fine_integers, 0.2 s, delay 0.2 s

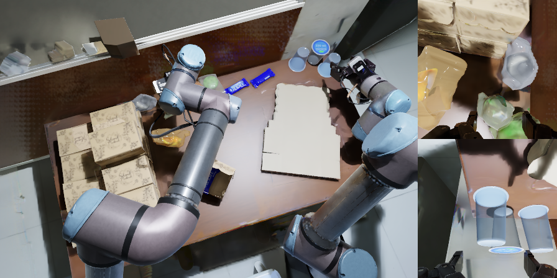R 667 -600 123, 87 0 -50, -1 100 0, 79. L 711 60 108, 11 29 -95, 98 11 14, 62. Camera 215 66 1146, 28 -9 -95, -30 -96 0
66689,-59966,12334,-49,20946,39,7934,71107,6044,10773,-19810,-22486,-4391,6154

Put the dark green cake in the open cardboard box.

66683,-59963,12325,-47,20943,36,7952,71230,6435,9154,-19753,-22517,-4388,6165
